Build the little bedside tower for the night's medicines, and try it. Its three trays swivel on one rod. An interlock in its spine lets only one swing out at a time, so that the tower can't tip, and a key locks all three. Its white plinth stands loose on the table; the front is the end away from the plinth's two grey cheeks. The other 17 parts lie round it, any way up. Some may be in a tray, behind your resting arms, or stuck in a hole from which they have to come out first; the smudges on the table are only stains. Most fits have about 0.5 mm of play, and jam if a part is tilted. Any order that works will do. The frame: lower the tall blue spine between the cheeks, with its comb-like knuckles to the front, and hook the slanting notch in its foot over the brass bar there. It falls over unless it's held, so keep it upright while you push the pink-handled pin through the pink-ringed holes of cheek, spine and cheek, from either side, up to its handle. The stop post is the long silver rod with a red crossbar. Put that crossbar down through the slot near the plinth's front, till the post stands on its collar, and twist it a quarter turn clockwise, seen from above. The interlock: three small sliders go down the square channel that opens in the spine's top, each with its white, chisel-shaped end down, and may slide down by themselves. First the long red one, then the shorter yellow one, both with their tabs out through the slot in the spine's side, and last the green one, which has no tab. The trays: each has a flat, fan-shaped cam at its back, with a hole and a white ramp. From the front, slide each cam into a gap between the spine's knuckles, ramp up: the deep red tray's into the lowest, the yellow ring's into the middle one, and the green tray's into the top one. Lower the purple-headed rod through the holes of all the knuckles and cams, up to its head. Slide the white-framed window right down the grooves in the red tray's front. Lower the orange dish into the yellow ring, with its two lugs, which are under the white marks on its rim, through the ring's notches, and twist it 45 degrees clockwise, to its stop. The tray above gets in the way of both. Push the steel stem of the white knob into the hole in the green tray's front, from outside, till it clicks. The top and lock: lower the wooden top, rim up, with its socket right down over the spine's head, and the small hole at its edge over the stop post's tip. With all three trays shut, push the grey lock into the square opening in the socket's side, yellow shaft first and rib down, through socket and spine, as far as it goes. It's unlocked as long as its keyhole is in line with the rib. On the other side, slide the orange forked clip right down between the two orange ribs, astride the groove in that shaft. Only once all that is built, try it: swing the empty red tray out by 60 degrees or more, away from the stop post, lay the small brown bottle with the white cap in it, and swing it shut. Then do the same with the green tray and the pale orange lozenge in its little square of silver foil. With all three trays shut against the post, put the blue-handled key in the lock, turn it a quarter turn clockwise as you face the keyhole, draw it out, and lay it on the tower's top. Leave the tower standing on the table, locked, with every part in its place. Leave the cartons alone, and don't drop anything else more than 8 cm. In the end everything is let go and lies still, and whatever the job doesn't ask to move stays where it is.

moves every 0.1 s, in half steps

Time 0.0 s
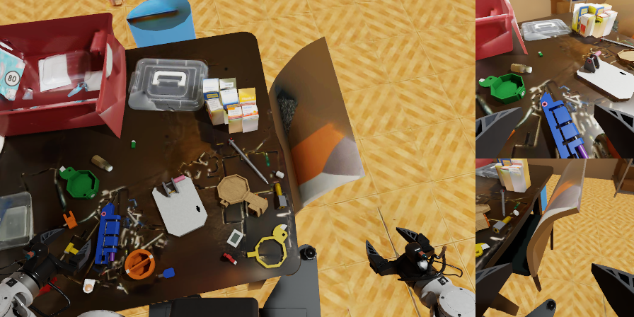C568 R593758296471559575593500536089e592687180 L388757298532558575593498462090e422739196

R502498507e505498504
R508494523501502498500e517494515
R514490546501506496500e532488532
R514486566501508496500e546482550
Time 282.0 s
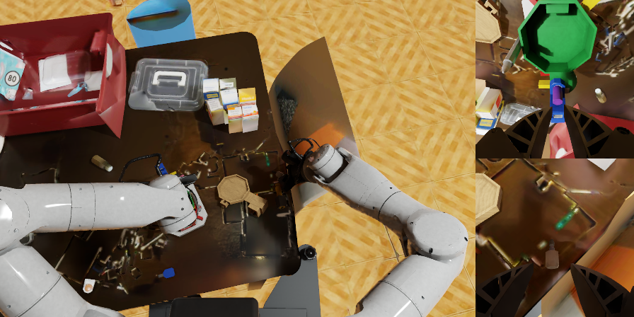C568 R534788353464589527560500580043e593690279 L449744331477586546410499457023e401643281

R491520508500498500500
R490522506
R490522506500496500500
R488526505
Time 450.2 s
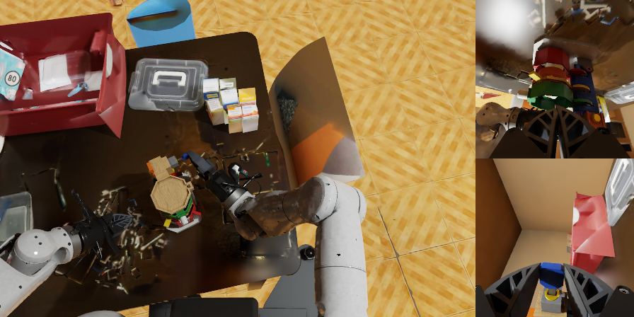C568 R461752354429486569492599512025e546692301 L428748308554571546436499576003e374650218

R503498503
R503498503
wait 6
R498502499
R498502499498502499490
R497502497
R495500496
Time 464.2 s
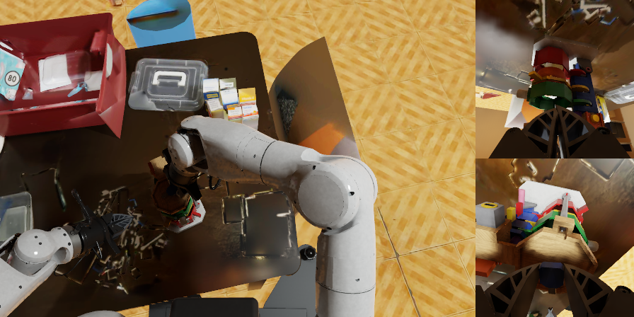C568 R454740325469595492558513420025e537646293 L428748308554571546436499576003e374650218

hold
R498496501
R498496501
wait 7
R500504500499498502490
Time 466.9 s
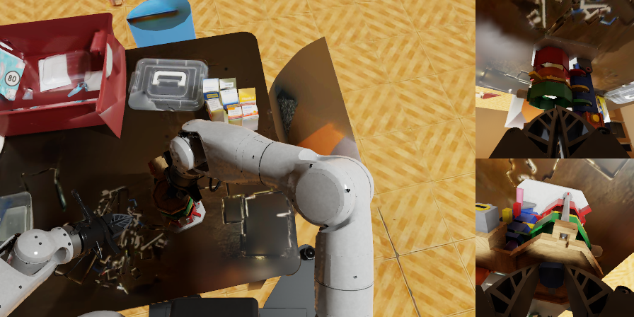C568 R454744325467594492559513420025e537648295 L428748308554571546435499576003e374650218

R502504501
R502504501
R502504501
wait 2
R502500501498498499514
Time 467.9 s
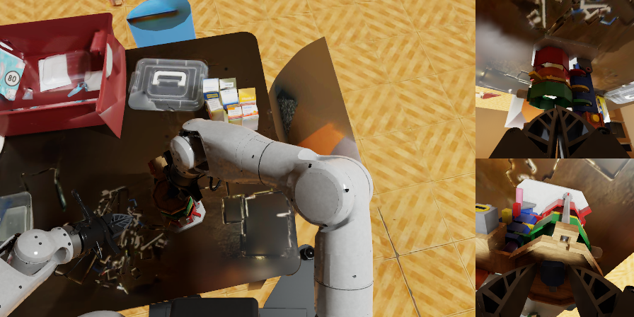C568 R454745325468594491559513421035e538648294 L428748308554571546435499576003e374650218

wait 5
R529466515e521480491
R579404535e562448472
R594386541e572442464
R551434525e541468479
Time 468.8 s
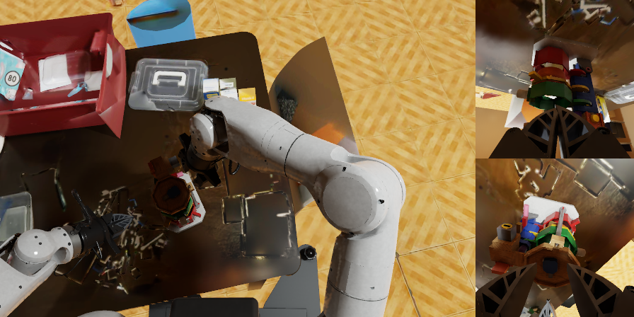C568 R466729330468594492559513421035e546641290 L428748308554571546435499576003e374650218

R513488504
R501504496
hold
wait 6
L500500500500500500536
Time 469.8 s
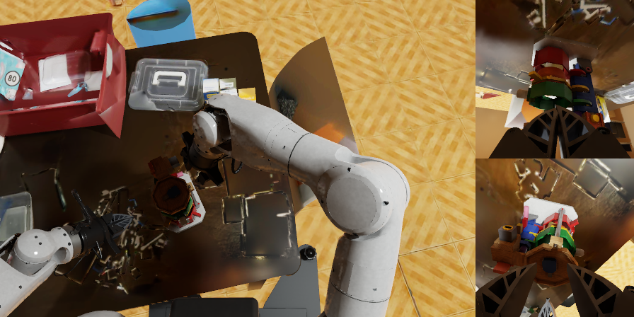C568 R467729330468594491559513421035e547640290 L428748308554571546435499576010e374650218

L500500500500500500536
L500500500500500500522
hold
hold
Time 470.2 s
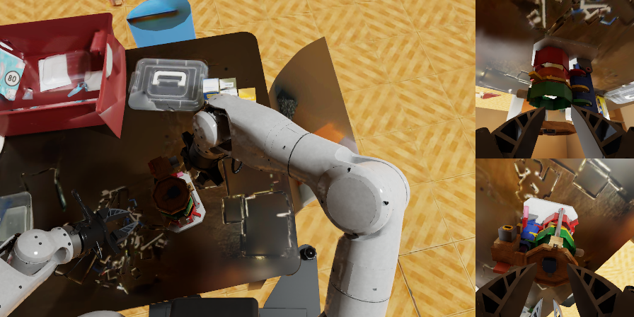C568 R467729330468594491559513421035e547640290 L428748308554571546435499576039e374650218

hold
hold
hold
hold
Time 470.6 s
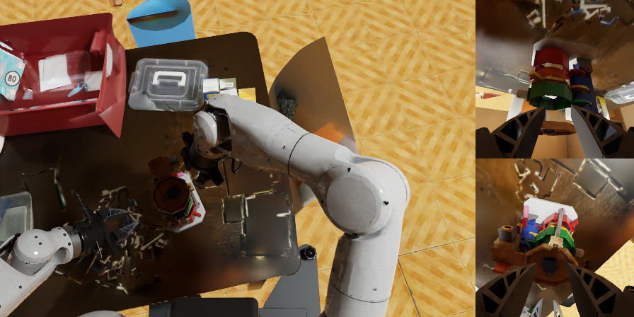C568 R467729330468594491559513421035e547640290 L428748308554571546435499576039e374650218

hold
hold
hold
hold
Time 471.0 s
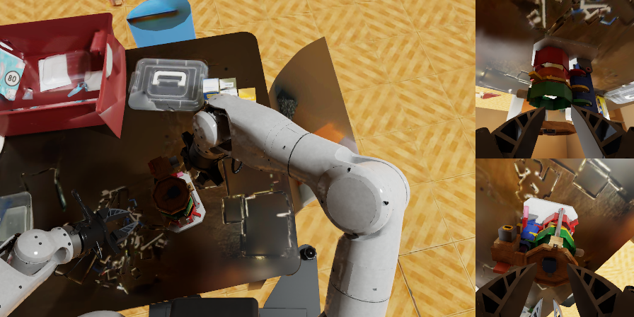C568 R467729330468594491559513421035e547640290 L428748308554571546435499576039e374650218

hold
hold
hold
hold
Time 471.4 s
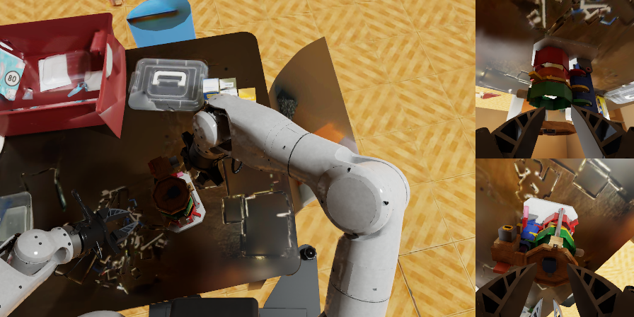C568 R467729330468594491559513421035e547640290 L428748308554571546435499576039e374650218

done
